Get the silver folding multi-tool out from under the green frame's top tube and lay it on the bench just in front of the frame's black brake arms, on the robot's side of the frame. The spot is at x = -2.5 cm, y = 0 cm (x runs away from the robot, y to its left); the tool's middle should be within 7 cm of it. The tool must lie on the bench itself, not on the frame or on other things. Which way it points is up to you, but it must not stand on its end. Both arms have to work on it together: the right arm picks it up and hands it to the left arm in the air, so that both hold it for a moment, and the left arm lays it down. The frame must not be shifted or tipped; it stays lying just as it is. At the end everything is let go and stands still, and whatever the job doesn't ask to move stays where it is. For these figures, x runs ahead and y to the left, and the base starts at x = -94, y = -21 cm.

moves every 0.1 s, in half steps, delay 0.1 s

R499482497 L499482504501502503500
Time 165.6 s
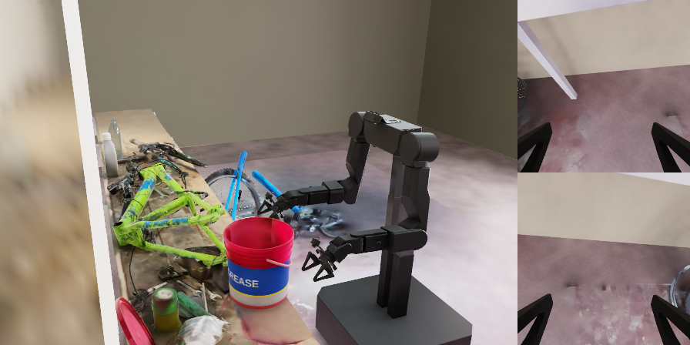C520 R504747766418554482470487595099e613723809 L548745638423553465467513593099e661722670

R498464493497500501500 L497466508501506503500
R493416485494500506500 L494424517501512509500
R486380480491500507500 L495394519502516513500
R475344474486498514500 L496368516500516519500
R473330475488500517500 L497362514500516519500
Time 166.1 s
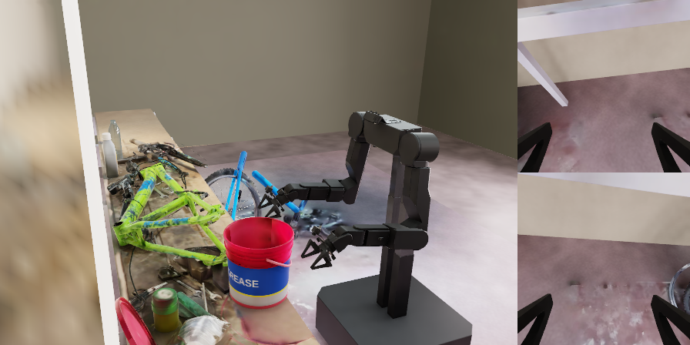C520 R504734764419555481470489595099e611722809 L546731644417550475475508597099e661721669

R478334477488500515500 L495360519500516519500
R480340478486500514500 L489352517499516521500
R480340478486500514500 L489348517499518521500
R483340477487500512500 L492352516497516520500
R482344474487500512500 L495356515497516520500
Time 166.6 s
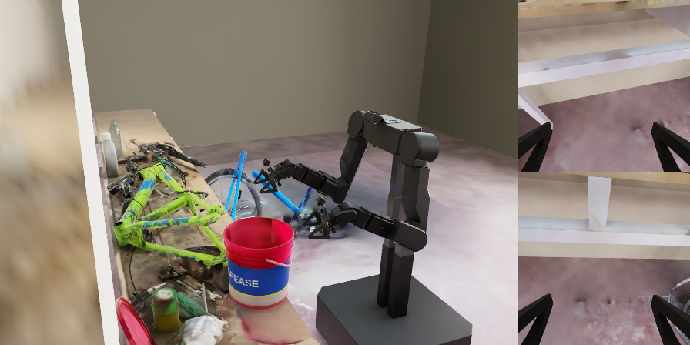C520 R499699760416549478471493596099e597719804 L545700651409540491490501600099e657719663

R482346472487500512500 L493358521499518521500
R472380471488498509500 L495362515500516519500
R463408467491498507500 L496368516500514519500
R463460472 L497402508497508514500
R466494475 L499432504497506509500
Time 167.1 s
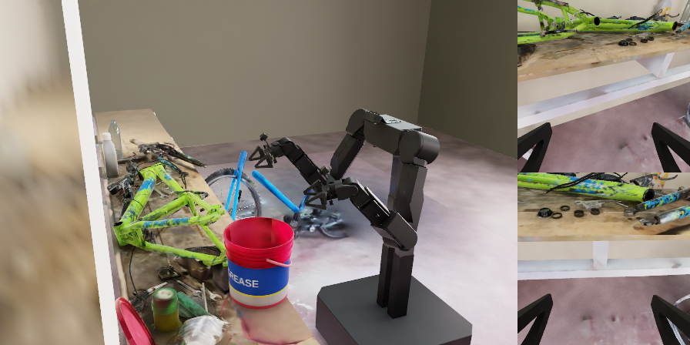C520 R493670756412541475472498596099e579711796 L544670658404527506505498600099e645714656

R481510481 L500466500498504506500
R493506483 L502482494
R499496485 L502494494
R500496487 L502494494
R500496487 L502494494
R498496487 L502494494
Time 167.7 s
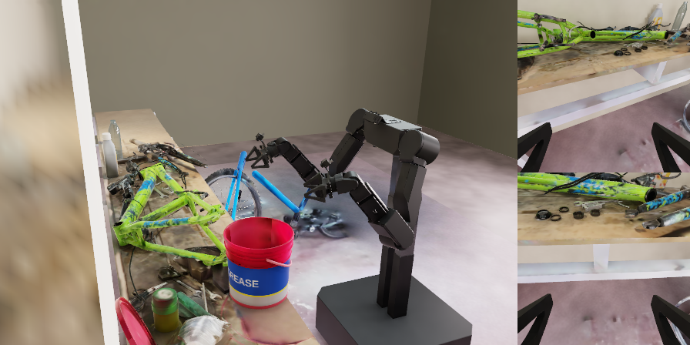C520 R490671755413542475472499596099e577710794 L544665659403524508508499600099e642713654

R500498489 L502494494
R499500496 L501494498
L500496500
hold
hold
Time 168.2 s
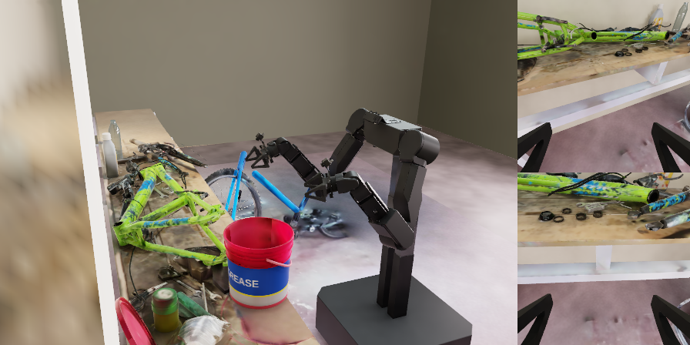C520 R490670753413542474472500596099e576709793 L544664658403524508508499600099e641712653

hold
B505500500
B510499500
B514499500
B518498500
B519498500
B520497500
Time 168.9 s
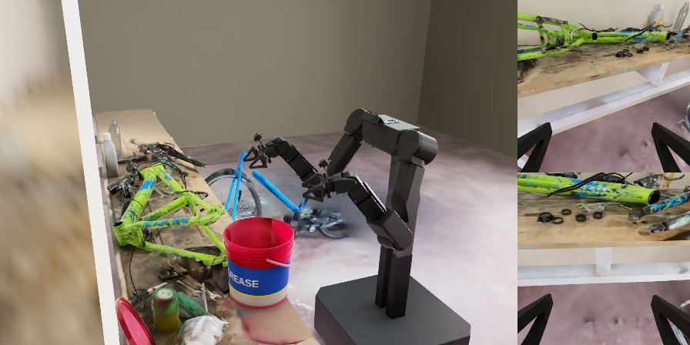C520 R487670752413542474472500596099e573709792 L541664657403524508508499600099e639712653

B520497500
B520497500
B519497500
B519497500
B519497500
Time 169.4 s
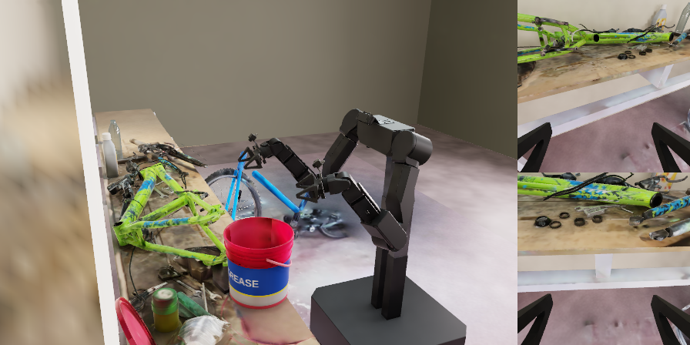C520 R481670751413542474472500596099e568709791 L535664656403524508508499600099e633712651

B519497500
B520497500
B520497500
B520497500
B520497500
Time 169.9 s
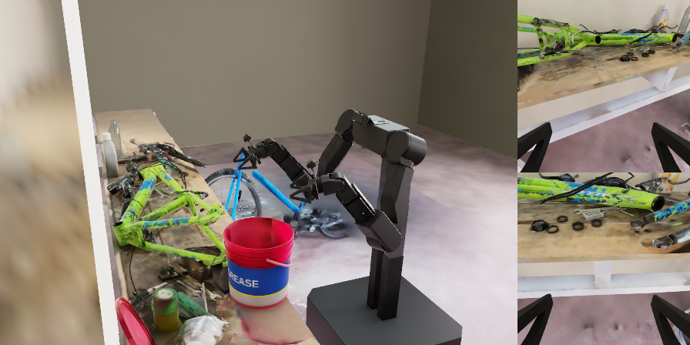C520 R475670749413542474472500596099e562709789 L529664655403524508508499600099e627712650

B519497500
B519497500
B519497500
B519497500
B520497500
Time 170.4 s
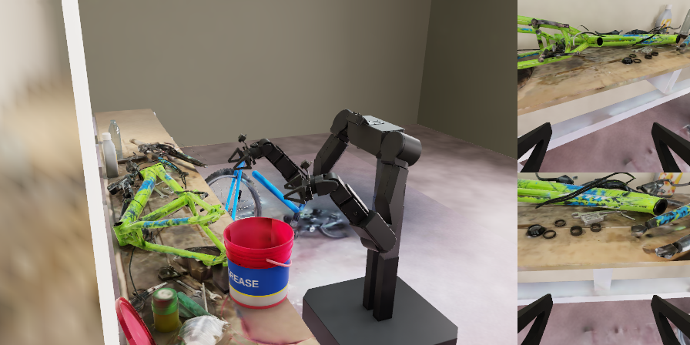C520 R469670748413542474472500596099e556709788 L524664653403524508508499600099e621712648

B520497500
B520497500
B520498500
B519498500
B519498500
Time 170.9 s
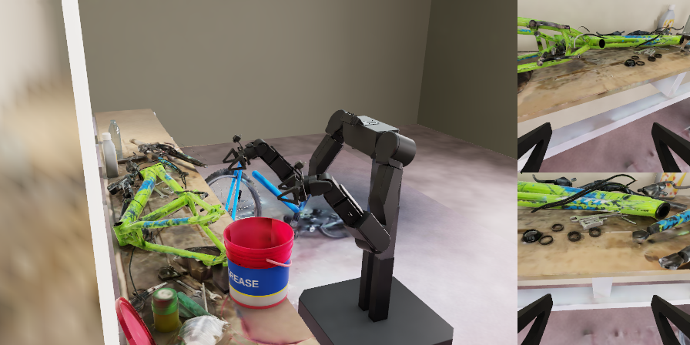C520 R464670747413542474472500596099e550709787 L518664652403524508508499600099e616712647

B519497500
B519497500
B520497500
B520497500
B520497500
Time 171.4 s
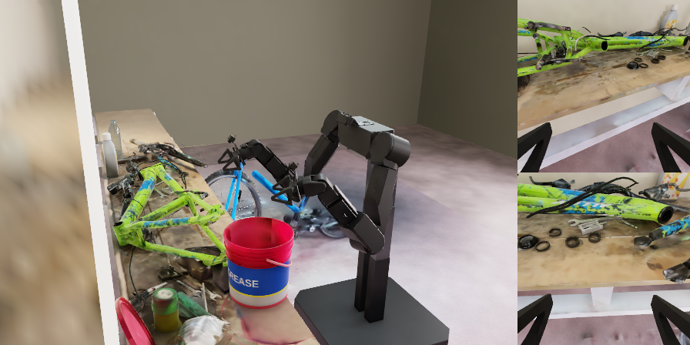C520 R458670745413542474472500596099e545709785 L512664650403524508508499600099e610712645

B520497500
B520497500
B519497500
B519497500
B519497500
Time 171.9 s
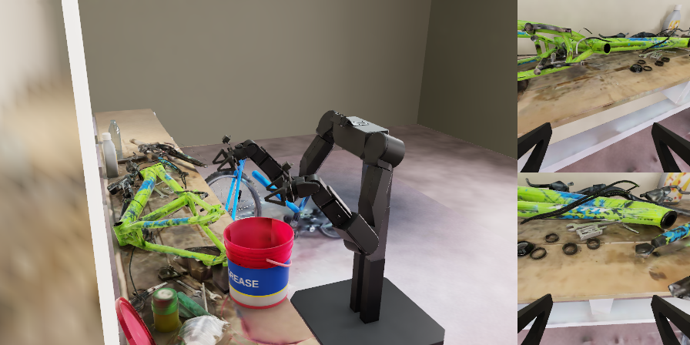C520 R452670744413542474472500596099e539709784 L506664649403524508508499600099e604712644

B519497500
B520497500
B520497500
B520497500
B520497500
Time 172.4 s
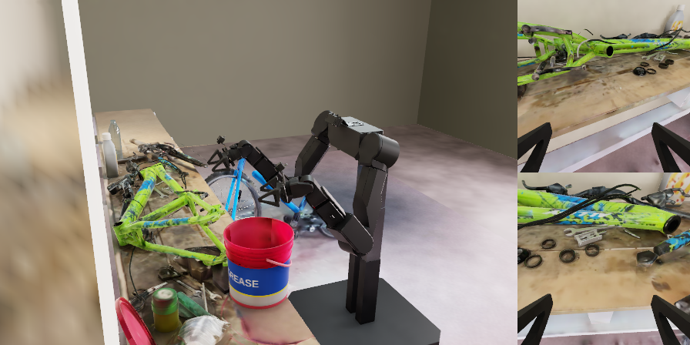C520 R446670742413542474472500596099e532709782 L500664647403524508508499600099e598712642

B519497500
B519497500
B514498500
B510498500
B505499500
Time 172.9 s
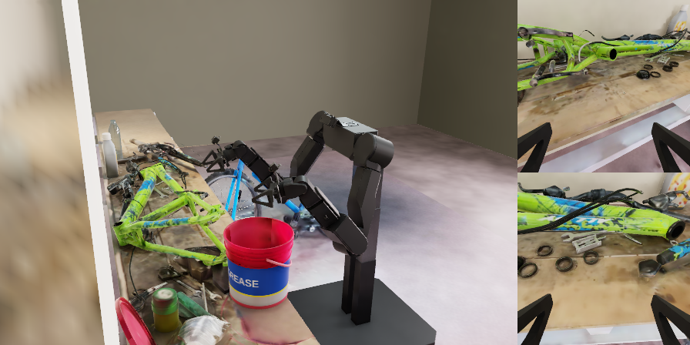C520 R440670741413542474472500596099e527709781 L495664646403524508508499600099e593712641

hold
hold
hold
R488504493499498497480
R477508487499494497480
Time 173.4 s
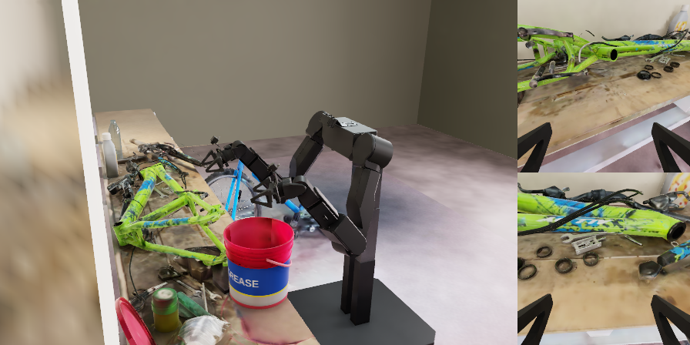C520 R440671741413542475472500596094e526709780 L494664646403524508508499600099e592712641

R456512476497490497489
R440516472497488497500
R447516481499492496500
R448522485500492494500
R442524477497488497500
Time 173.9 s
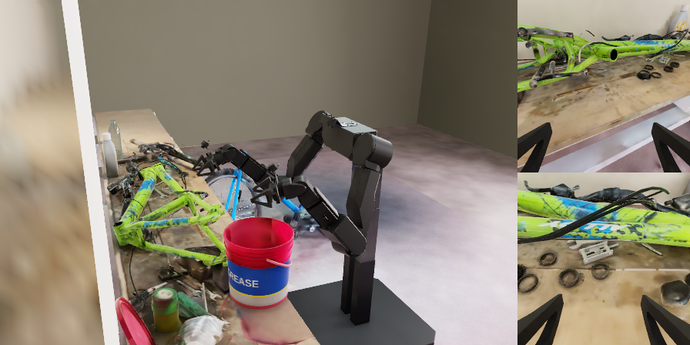C520 R430674733417543465463503593078e522706779 L494664646403524508508499600099e592712641

R440524483499490496500
R445528489502492494500
R448524492501492496500
R453524496501494496500
R468514506
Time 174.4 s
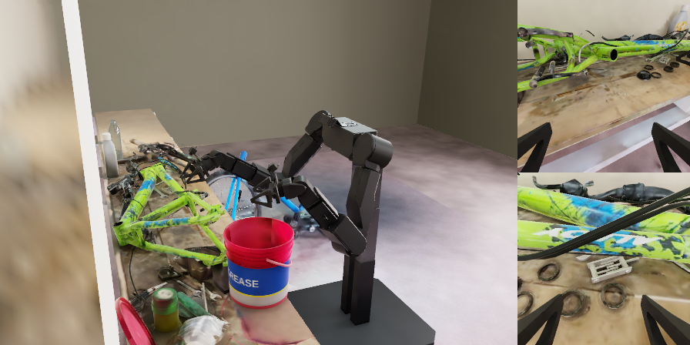C520 R418680725422544456453506588078e516700777 L494664646403524508508499600099e592712641

R474512508501500496500
R475506504
R473504503500500500500
R477502505
R481506506
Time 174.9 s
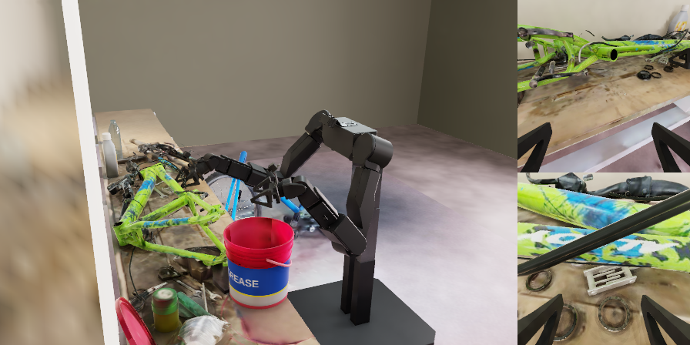C520 R413684723423545454452507587078e513697777 L494664646403524508508499600099e592712641

R485502507
R485500507
R483498505
R483498505
R487496506
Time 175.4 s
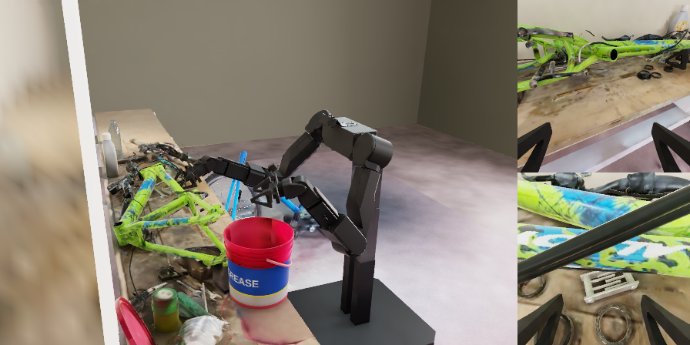C520 R410686721423545454452507587078e511696776 L494664646403524508508499600099e592712641

R493494508
R495492509
R495492509
R495492509
R495492509
R495492509
R495494509
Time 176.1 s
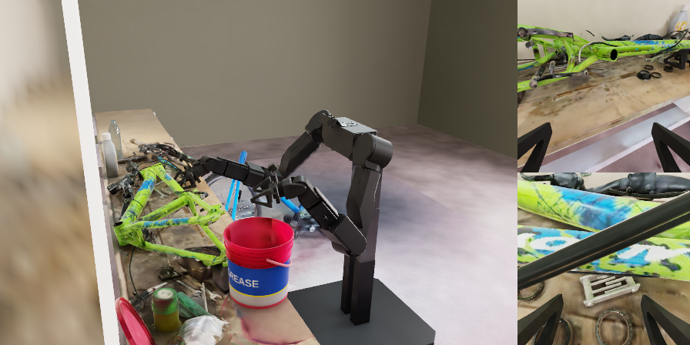C520 R410685721424545454452507587078e511695776 L494664646403524508508499600099e592712641

R497498509
R497500508
hold
hold
hold
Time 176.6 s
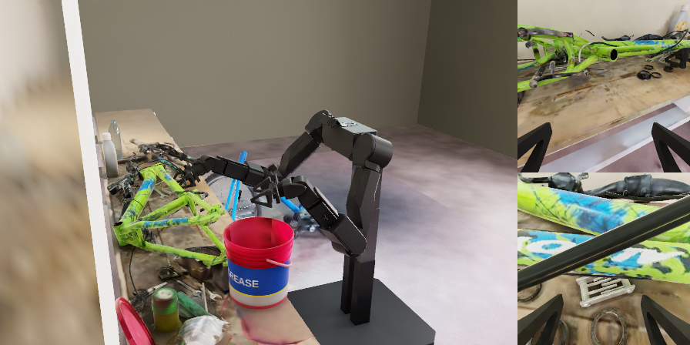C520 R409685722423545455452507588078e510695777 L494664646403524508508499600099e592712641

R496502501502498501500
R493504502
R487508500
R484508496
R489508494
R491508495
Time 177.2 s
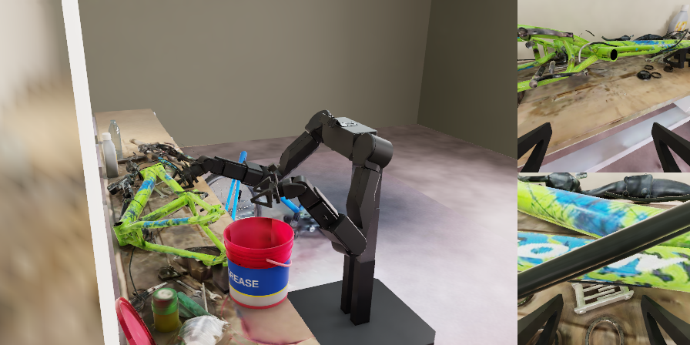C520 R407686722423545454451506587078e509693777 L494664646403524508508499600099e592712641

R490508492
R490508492
R491506490
R493506491
R497506490
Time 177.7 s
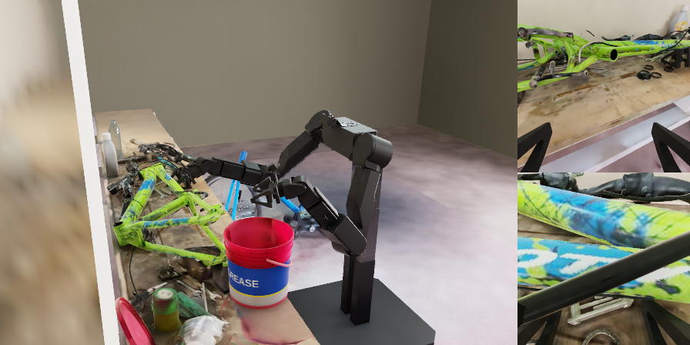C520 R405687721423545455452505587078e508692776 L494664646403524508508499600099e592712641

R501504492
R501502492
R503500492
R503500492
R503498492
R502498494
R501498496
hold
R501500498500500500495
R501498498500500500495
R501498498500498500493
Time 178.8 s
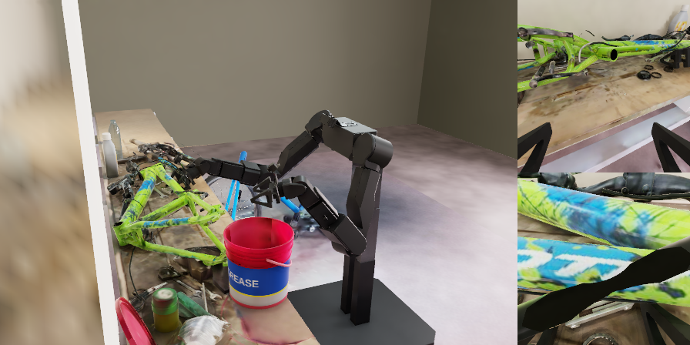C520 R404688721423545455452505587075e507691776 L494664646403524508508499600099e592712641

R501498498499500502493
R500498500499500502493
R500502500500500500493
R500504500500500500495
R500502500500500500495
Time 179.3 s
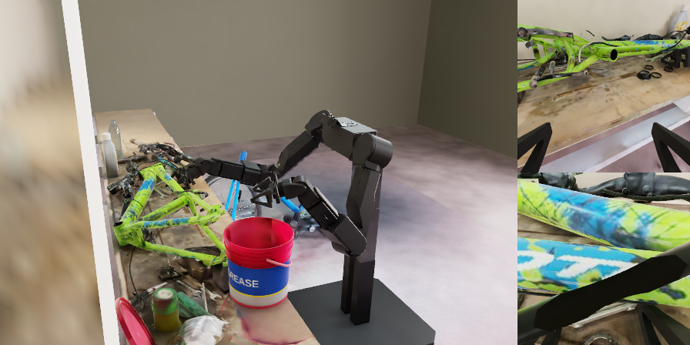C520 R404688721423545455452505587069e507691776 L494664646403524508508499600099e592712641

R500502500500500500506
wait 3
R504496501
R506492502
R516478510
R528466516
R546446527
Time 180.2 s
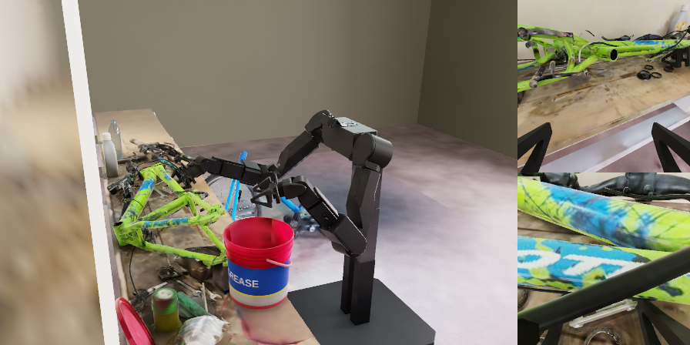C520 R406685721424547455451504587069e508692776 L494664646403524508508499600099e592712641

R562452539
R573446535488496493500 L494498504499502504460
R578434526479494486500 L488494509498504510460
R578416502470490478500 L478492520498510518473
R586412474458482468500 L466496528496514524494
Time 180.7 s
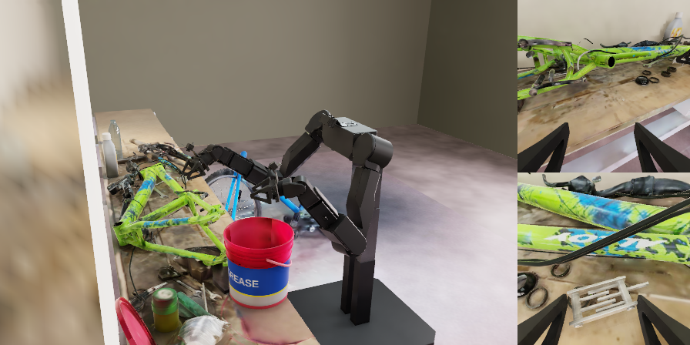C520 R425673726434552445448522583069e512697776 L493660647402514510511503599055e592713641

R577424445453480464500 L459502536495516526500
R562420439452480463500 L456504539497516526500
R546430438452478462500e480474467 L456504539497516526500
R533446438452480462500e481476482 L455506537495516526500
R528472440464480459500 L453500536494516528500
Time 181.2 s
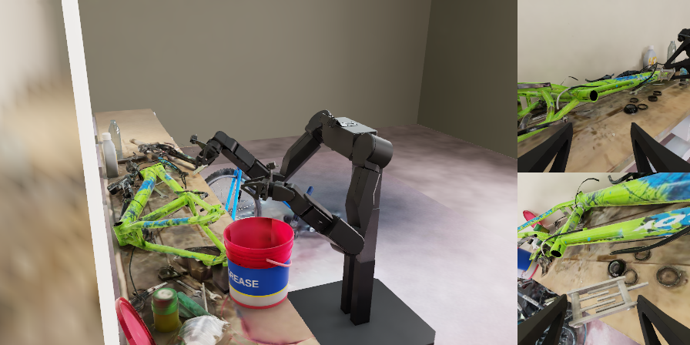C520 R440660711464542417451568555069e512695765 L485657656404488523522513597057e590713643

R527476437461476456500 L451496536496516528500
R531468426455476454500e495484460 L452498538496516528500
R527470431457478455500 L452500538494516528500
R529472432459476455500 L452498538495518526500
R530468428456474452500e508490448 L450498539495516526500
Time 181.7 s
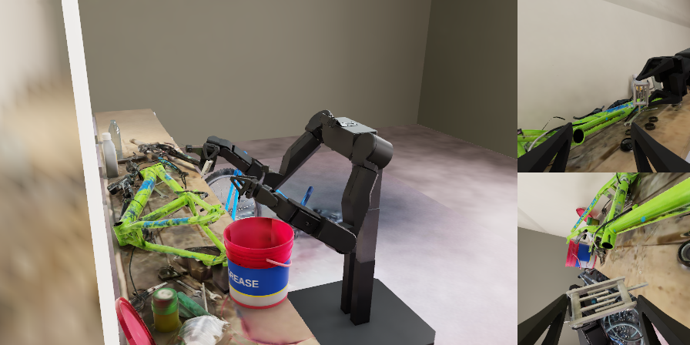C520 R448654696495518402477596518069e511692758 L476653665416461538529527592057e582710644

R529466432456476457500e509492458 L452498538495516526500
R523478442466480460500 L454502539496516524500
R521482454473484469500 L463504527496510516500
R514480467480490480500 L469506521499508508500
R502482490488496491500e495498507 L484508514
